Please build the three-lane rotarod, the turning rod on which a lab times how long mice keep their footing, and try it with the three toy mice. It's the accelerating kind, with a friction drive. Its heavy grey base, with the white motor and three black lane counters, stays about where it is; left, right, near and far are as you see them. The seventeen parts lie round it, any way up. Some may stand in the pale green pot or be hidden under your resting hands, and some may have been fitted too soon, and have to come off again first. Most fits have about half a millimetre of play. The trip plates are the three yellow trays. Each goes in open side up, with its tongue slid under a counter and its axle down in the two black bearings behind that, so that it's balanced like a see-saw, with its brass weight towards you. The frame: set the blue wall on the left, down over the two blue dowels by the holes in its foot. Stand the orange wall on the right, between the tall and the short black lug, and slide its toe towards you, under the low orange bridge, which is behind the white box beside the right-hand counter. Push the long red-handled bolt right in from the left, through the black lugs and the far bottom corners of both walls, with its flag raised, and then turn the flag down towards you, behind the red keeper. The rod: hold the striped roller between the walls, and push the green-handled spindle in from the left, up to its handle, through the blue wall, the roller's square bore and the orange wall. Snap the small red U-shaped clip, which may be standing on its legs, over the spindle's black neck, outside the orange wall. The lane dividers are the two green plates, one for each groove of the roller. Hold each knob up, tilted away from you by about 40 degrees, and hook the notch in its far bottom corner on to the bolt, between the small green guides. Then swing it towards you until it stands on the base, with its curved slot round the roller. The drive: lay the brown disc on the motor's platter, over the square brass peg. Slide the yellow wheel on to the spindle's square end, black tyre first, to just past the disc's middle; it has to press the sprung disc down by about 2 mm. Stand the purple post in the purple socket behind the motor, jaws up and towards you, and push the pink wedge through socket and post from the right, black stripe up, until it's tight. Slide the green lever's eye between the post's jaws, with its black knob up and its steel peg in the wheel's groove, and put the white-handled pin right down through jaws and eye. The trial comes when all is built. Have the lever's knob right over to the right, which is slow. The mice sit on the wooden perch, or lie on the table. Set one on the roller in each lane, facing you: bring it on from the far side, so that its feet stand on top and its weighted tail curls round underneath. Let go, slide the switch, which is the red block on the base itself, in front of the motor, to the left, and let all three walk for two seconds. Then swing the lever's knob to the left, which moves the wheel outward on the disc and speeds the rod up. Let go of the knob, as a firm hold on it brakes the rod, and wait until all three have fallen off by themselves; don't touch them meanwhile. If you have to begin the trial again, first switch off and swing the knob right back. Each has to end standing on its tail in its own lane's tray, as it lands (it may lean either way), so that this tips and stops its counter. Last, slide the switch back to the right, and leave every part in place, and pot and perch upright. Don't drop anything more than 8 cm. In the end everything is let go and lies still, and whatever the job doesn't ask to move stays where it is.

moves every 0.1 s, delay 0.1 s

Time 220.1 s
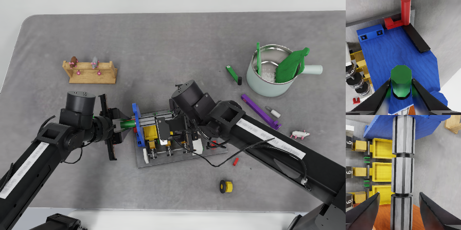C565 R495677329459584536483454587043 L463683326549577541485461591020

L509494500496502494490
L510493500496502494490
L511493499496502493490
L511493499496503493490
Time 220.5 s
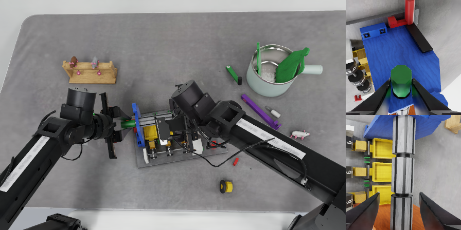C565 R495677329459584536483454587043 L464683326549579537485466593020

L512492500495503492490
L512491500496503492490
L511491500498503493490
L511491500499503493490
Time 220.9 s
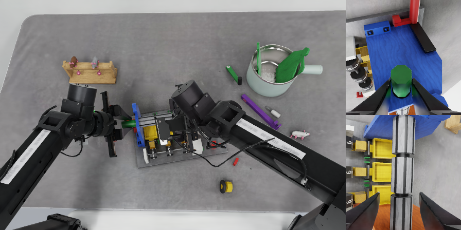C565 R495677329459584536483454587043 L464683326551580532485472595020

L511491500500502493490
L511491500501502493490
L511491500501502493490
L510492500501503494490
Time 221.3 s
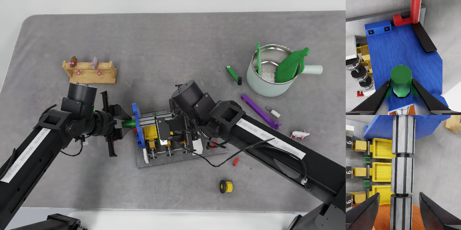C565 R495677329459584536483454587043 L464683326551580531484473595020

L509492500501502494490
L509492500501502494490
L508493501501502495490
L508493501502502495490
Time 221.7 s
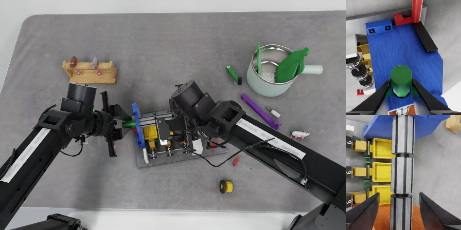C565 R495677329459584536483454587043 L465683326552580531484474595020

L508493501502502496490
R500501499500500500509 L504496501501502498490
R500500500500500500509 L500500501500501501490
R500500500500500500506 L501499501500500500515
L501499501501500500515
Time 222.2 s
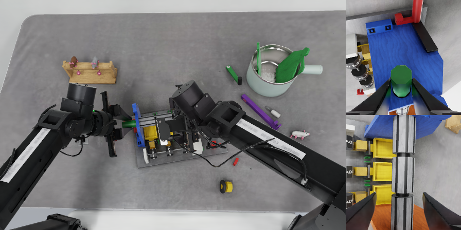C565 R495677329459584536483455587051 L465683326553579530484474595021

L499500501501500501512
L491506503500497505500
L491506503500497505500
L492506503500497506500
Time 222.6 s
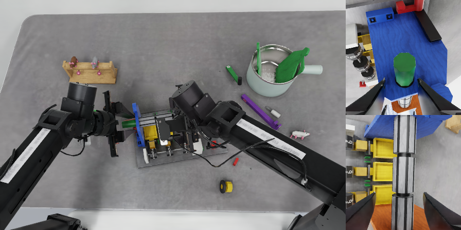C565 R495677329459584536483455587052 L467681325557577529485475596033

L492506503500497505500
R513496494497504501500 L488501501500497505500
R526492488494509501500 L485496498500498504500
R526493488494509501500 L486496496499498504500
R528497487493509501500 L487498493497498504500
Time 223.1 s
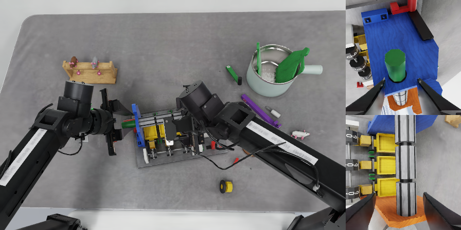C565 R501674326460584536488457589052 L466679326556577532485472595033

R532501485492510501500 L487498492497498504500
R537500483491512501500 L486497492497498504500
R523500489494508500500 L489500493497499503500
R523503488494508500500 L489501493499502507500
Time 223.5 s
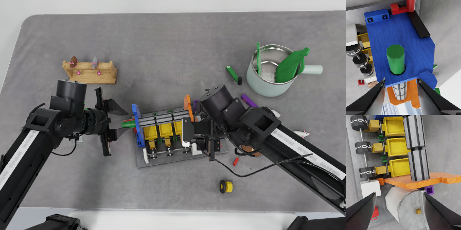C565 R512673321463586533500464593052 L463675324555577532485472595033

R529505485493509501500 L487500493502505510500
R537504483492511501500 L485498493504507512500
R523502489494507501500 L487502494501504510500
R522507488494508501500 L486503494501505510500
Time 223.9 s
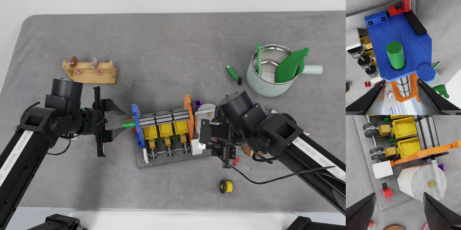C565 R523673317465588531510471595052 L462672323554578531494466594033

R527512486493509501500 L485502493502506512500
R534514484492511501500 L483500493503507513500
R532518484491511502500 L482500493504508513500
R529523485491511502500 L481501493504508514500
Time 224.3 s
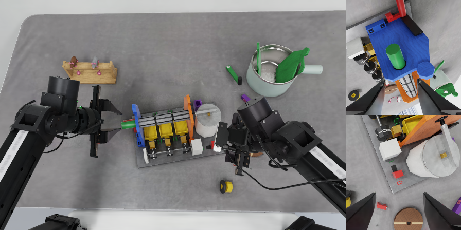C565 R533677312467590528522478595052 L459670322550581531506461592033

R527525485491511502500 L480501493504508514500
R523528488492512502500 L480501493504508514500
R519531491493512502500 L480502493503508514500
R516533493493511502500 L480502493503508514500
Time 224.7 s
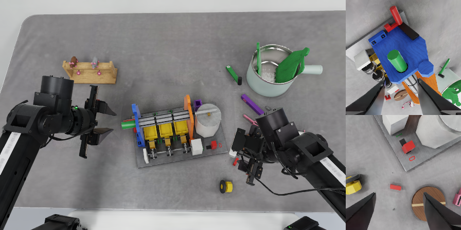C565 R544688307470593522536489593052 L455668321544584533522455586033

R512534495493511502500 L478502493505510515500
R507535497493511502500 L476501493506511516500
R503525499495508502500 L480502494503508513500
R501511501498504502500 L479503494504509514500
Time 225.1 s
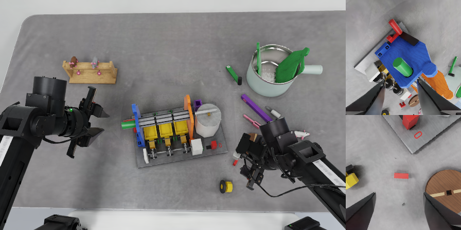C565 R548701304471594517548498588052 L450666320538586535539451578033

R499502501 L476504493505511515500
L472504493507513518500
L472505493506513518500
L473505493506514518500
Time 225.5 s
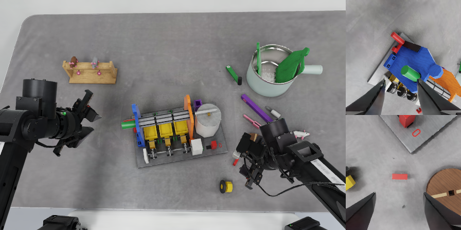C565 R548702305470594518550499587052 L444665319532587539557450565033

L473506493506514518500
L473506493507514518500
L473506494507514518500
L473505495507514518500
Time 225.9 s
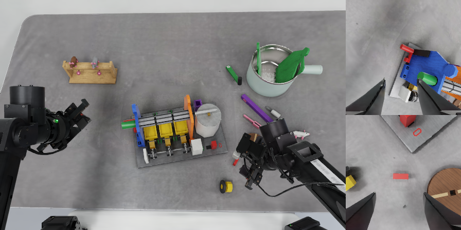C565 R548703304470594517550500587052 L436665318525587543576455547033

L474505496507514518500
L474504495507514518500
L474504495507514518500
L482504496504509512500
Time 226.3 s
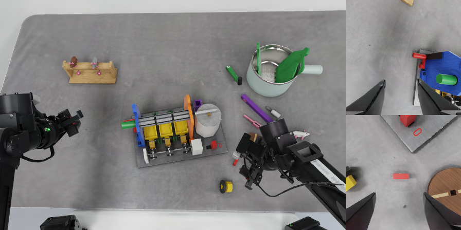C565 R548703304470594517550500587052 L429665318518585550590465527033

L485504496503508511500
L485503496503508511500
L484503495503508511500
L488503496502505507500
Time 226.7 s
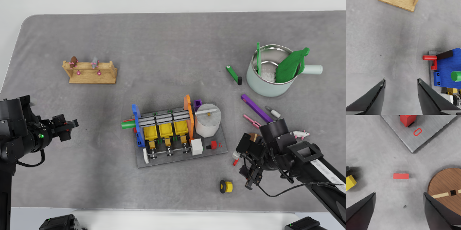C565 R548703304470594517550500587052 L424665317514583554596475514033

L490504496501504506500
L490503496501504507500
L488503495501505508500
L488503495502505508500
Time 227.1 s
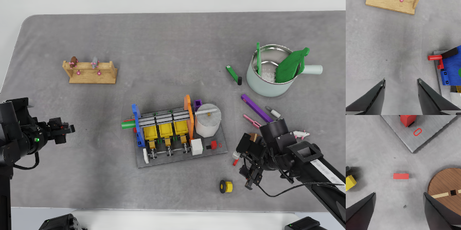C565 R548703304470594517550500587052 L421665317513581557598480506033

L489503495501504507500
L493503496500502505500
L495504497
L496505497
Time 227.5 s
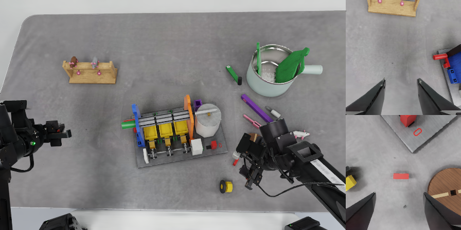C565 R548703304470594517550500587052 L419664317512580559599486499033

L496505497
L496505496
L496504496
L497504496
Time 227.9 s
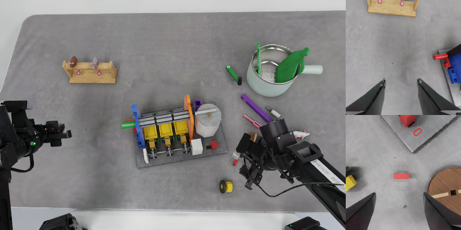C565 R548703304470594517550500587052 L419665317511580559599487499033

L498503497
L499502498
hold
hold
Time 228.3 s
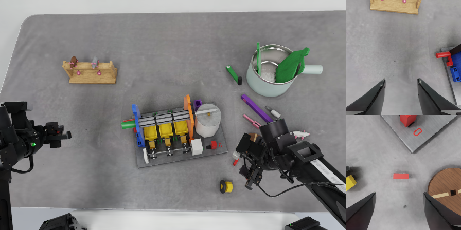C565 R548703304470594517550500587052 L418665316510581558599487500033

hold
R498508502500501500484
R496515504500501500484
R496514504501501500490
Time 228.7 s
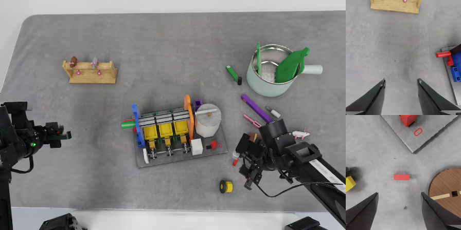C565 R548704304470594517550501586042 L418665316510581558599488501033

R497511505
R497509505
R498510504
R499506503
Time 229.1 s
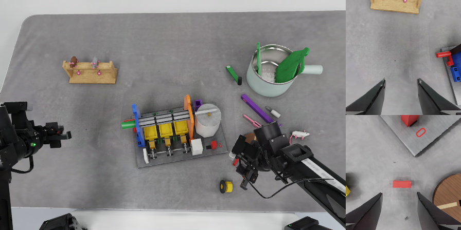C565 R546709305469594517550501586037 L418665316510581558599488501033

R500505503
R500506503
R500506502
R500505502
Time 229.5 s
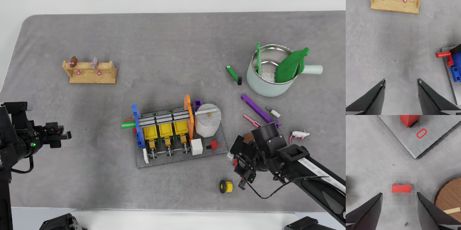C565 R545711306469593518550500586037 L418665316510581558599488501033

R500505503
R500505503
R501504502
R501502502
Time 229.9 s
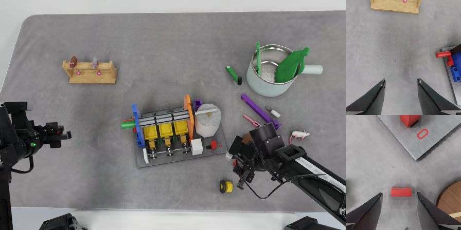C565 R545712306469593518550500586037 L418665316510581558599488501033

R502502501
R502501501500500499464
R502501501500500499464
R502501501500500499477
